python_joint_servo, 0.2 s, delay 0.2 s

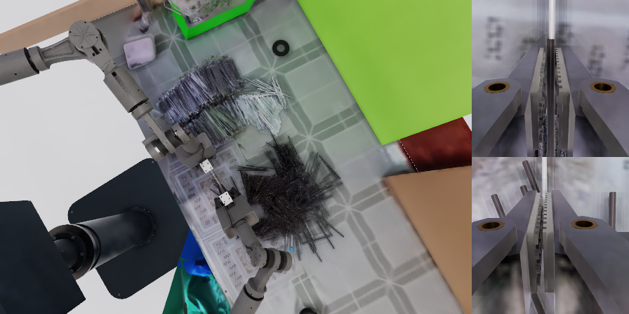R joints -65 84 82 -97 57 91 -52, 423 -87 33, 1 57 -82, 100 -1 0, 1. L joints 5 88 -7 -74 -85 67 5, 425 16 19, 0 -16 -99, -100 0 0, 5. Camera 466 -110 1049, 5 9 -99, 84 -54 -1
right.servo_j([-1.128, 1.474, 1.430, -1.685, 0.997, 1.594, -0.902])
right.gripper.move(0.001)
left.servo_j([0.094, 1.540, -0.131, -1.296, -1.487, 1.175, 0.084])
left.gripper.move(0.005)

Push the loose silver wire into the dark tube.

right.servo_j([-1.180, 1.472, 1.466, -1.685, 1.056, 1.546, -0.959])
right.gripper.move(0.000)
left.servo_j([0.113, 1.497, -0.152, -1.349, -1.471, 1.143, 0.083])
left.gripper.move(0.000)
